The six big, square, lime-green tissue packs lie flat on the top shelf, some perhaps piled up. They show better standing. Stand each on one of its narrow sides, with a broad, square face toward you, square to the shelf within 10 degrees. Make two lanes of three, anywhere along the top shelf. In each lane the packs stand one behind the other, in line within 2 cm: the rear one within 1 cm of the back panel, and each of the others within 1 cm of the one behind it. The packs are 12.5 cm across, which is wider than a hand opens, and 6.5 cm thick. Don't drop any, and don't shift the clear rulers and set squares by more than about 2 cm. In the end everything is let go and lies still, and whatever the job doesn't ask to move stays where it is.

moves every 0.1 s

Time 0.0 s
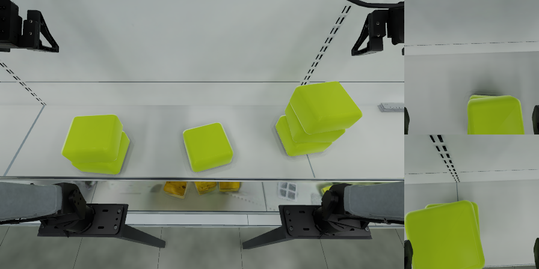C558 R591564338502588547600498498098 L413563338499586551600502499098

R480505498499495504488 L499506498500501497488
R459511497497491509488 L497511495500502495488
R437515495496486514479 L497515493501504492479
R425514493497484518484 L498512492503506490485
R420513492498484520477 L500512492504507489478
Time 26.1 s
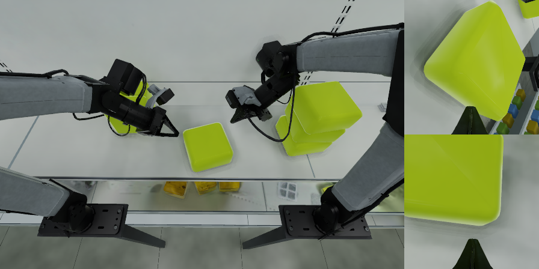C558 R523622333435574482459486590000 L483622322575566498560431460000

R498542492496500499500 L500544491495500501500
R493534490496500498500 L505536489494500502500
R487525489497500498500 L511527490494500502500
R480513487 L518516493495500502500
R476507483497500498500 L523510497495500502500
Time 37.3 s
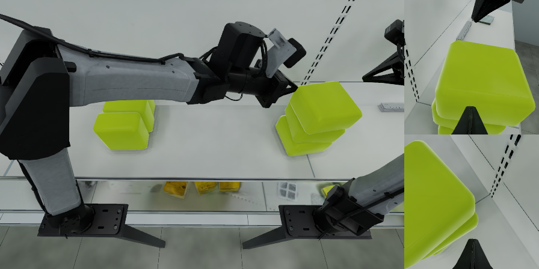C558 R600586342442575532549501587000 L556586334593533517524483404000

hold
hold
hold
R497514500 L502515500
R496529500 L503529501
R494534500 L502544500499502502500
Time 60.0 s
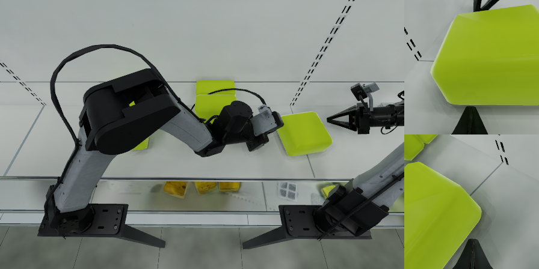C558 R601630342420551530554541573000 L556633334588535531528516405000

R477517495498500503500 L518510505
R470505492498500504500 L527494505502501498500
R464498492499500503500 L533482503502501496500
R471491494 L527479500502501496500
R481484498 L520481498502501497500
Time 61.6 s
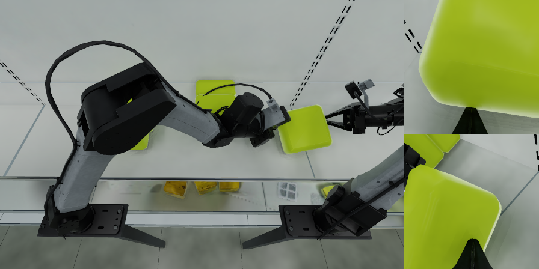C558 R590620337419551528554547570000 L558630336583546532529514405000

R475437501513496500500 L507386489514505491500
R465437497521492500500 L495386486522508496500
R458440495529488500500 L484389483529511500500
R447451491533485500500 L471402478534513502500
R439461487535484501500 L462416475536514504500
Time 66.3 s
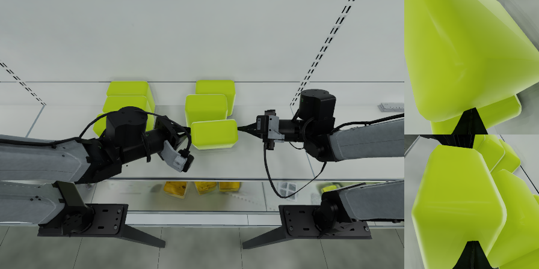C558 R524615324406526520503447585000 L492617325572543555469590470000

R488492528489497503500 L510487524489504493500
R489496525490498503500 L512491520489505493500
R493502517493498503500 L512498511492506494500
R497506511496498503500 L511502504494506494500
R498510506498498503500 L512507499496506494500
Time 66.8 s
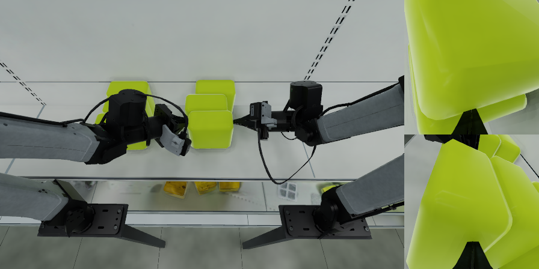C558 R522618331405527516503456590000 L490619334572545553473588462000

R499513505498498503500 L511513496497506496500
R501511510 L505511499496506497500
R503511515497501499500 L500509502495506499500
R507506518 L496506504495505500500
R513501520 L493501506497504500500
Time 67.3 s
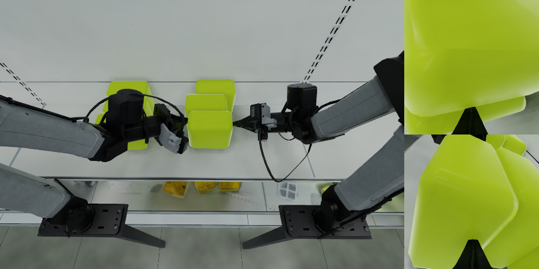C558 R523622332404526512501460592000 L489621335576543549475588460000

R519495515503502499500 L489497501499503500500
R524490509504502500500 L484494497
R520483508507502501500 L487482492498500501500
R514474512511501502500 L491475487494499502500
R512472513508502501500 L495463486492498501500
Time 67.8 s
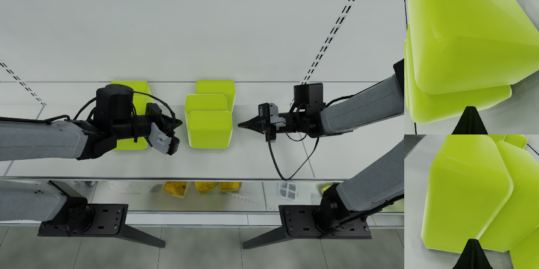C558 R528621330404527511500464593000 L484618331576549543471584454000

R513471514506503499500 L501447491493497499500
R514467515505504497514 L502435490492496498514
R514465516505504496510 L503433486489496499510
R515464518505505494528 L493440480488495499528
R516465518504505492521 L484447476488494499520
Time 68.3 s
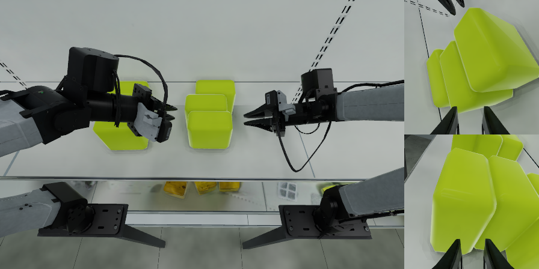C558 R531611329406532508499473596025 L482596322574558535471574440026

R517467519504506491530 L482482493490494499530
R517469519506506491520 L485511515493496498520
R516475518506506492519 L489529523494497500519
R515479517506506493510 L492537517494499502509
R513485516506505495505 L494530504495501503505
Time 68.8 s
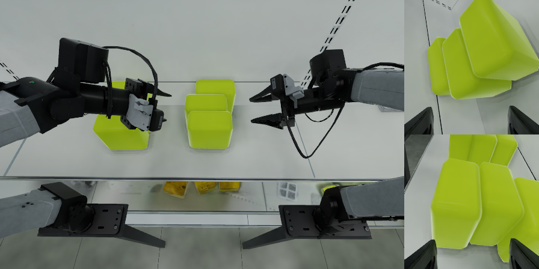C558 R534603331408539509499475597059 L478597327574557535476572435060

R511489515506505496500 L495518500496500503500
R510491513506504497500 L496513497497500502500
R509491513505504497500 L496512498497499503500
R509491513505504497500 L495513498497499503500
R509491513505504497500 L495513498497499503500
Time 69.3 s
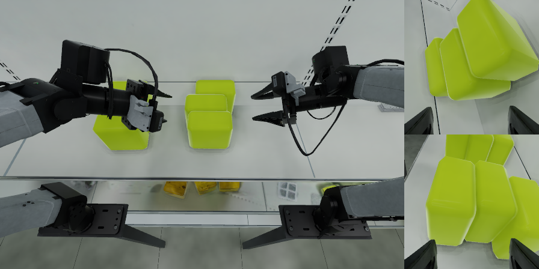C558 R535602332409540511500473596059 L478598327575557534475571435060

R507493509504503498500 L495512498497499503500
R504496505502502499500 L496508499497499502500
R502498503 L497504500
R501499501 L498502500
hold
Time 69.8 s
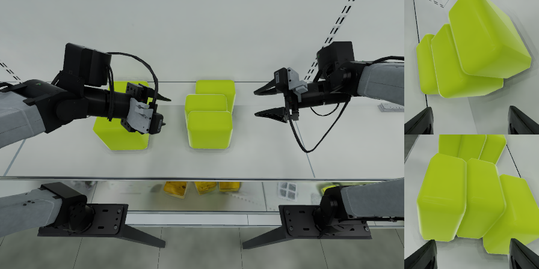C558 R536601334410541514502470595059 L477601327573559533474569433060

hold
hold
R499508507500500500485 L481492504496493499500
R498516514500500500485 L463484508491487499500
R496528521497503502472 L445474514489482496500
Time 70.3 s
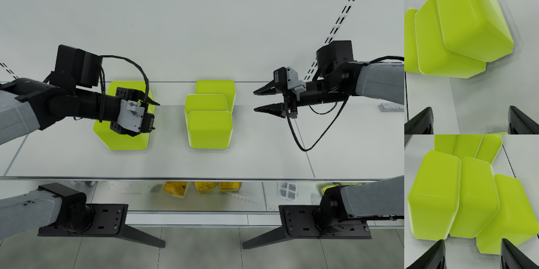C558 R536602338410540517502465594040 L467604327567567532481557420060

R495537523493507503480 L440462521492480493500
R495542518487510505473 L435464523493480492500
R495549511480512507482 L434472523493481492500
R494551509478513507484 L432480523492482493500
R493552508477513508493 L431483524493482494500
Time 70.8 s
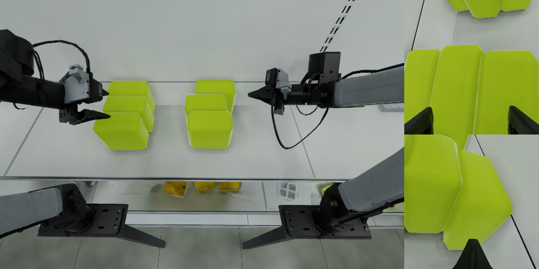C558 R535612352410532531517462591000 L435600332558572538519534408060

R492553509477513508500 L434489525494484496500
R492556510476514508500 L437496524494484498500
R487551506477512507500 L451500520496488499500
R482546501479509505500 L462502516497490500500
R478535496482506503500 L478498511500495501500
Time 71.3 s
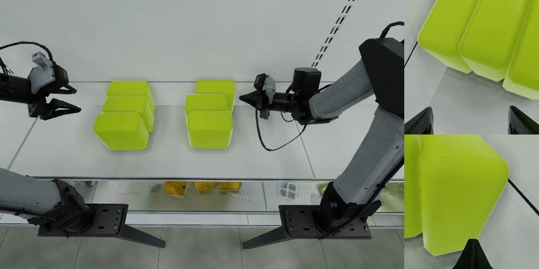C558 R531624360412528539532475591000 L414603338553574540540520411060

R476528493486504501500 L488494509501498502500
R477520494490503500500 L494491508503500502500
R479517494491503500500 L495491508503500502500
R481516495492502500500 L495491507503500502500
R482515495494502499500 L495491507503500502500
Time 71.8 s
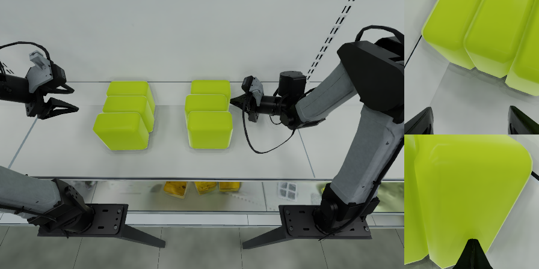C558 R523627359413530539534481592000 L412602339553574541541520411060

R488514496495501499500 L496493506502500502500
R492512496496501499500 L498496503
R508506493496500499500 L499499501
R520500488496500499500
R520484480495496499500
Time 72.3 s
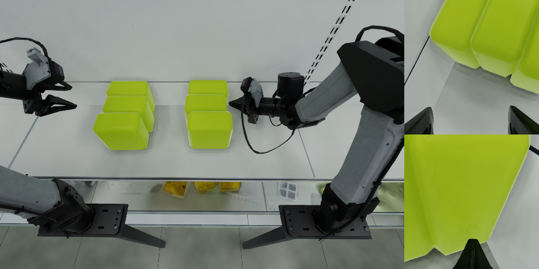C558 R525628358414534538536487592000 L412601340552575542541522411060

R516467472496493500500
R508460467497489500514
R506460468498488500510
R506461473499488501529
R505457478502488501521
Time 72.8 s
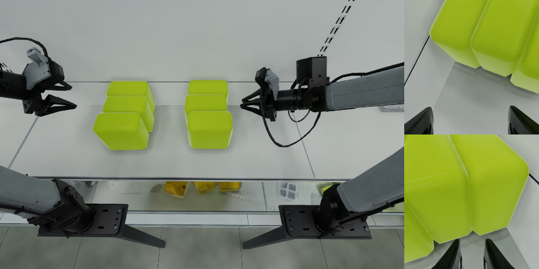C558 R531615347413542525529502596026 L411601340551575542541522411060

R504458480503489501530
R503460482504489501519
R502468486505491502519
R501475490505492502510
R500486493504494502505
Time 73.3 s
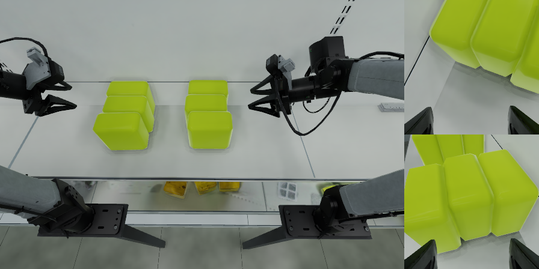C558 R534603341412544516520505598059 L411601340551575542541522411060

R498491497504495503500
R498495498504497503500
R498496498502497503500
R498496498501498502500
R498497498501498502500
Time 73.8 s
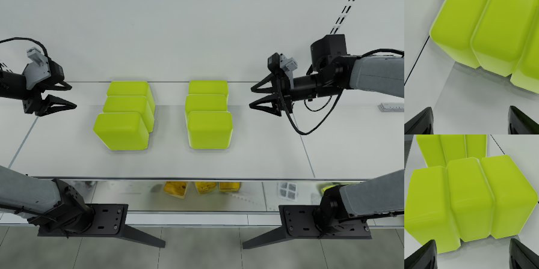C558 R534601340411543516518502598059 L411601340551575542541522411060

R498497498
R498498499
hold
hold
hold
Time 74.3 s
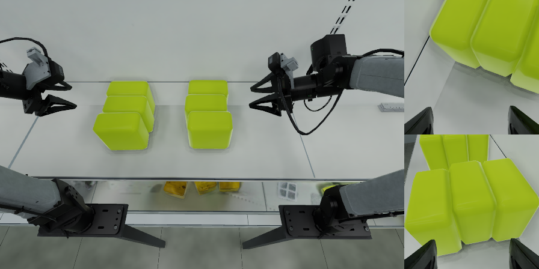C558 R534601340410541515517502599059 L411601340551575542541522411060

hold
hold
hold
hold
hold
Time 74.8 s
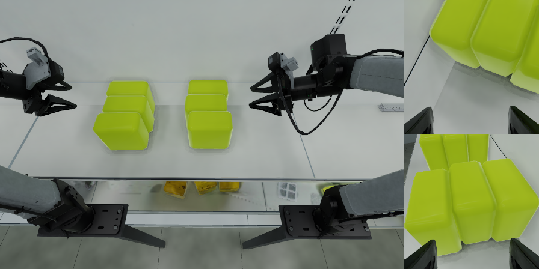C558 R534601340410541515517502599059 L411601340551575542541522411060

hold
hold
hold
hold
hold
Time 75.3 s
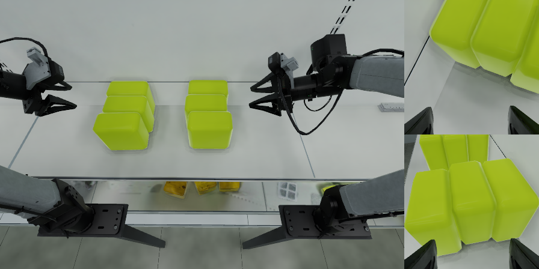C558 R534601340410541515517502599059 L411601340551575542541522411060

done
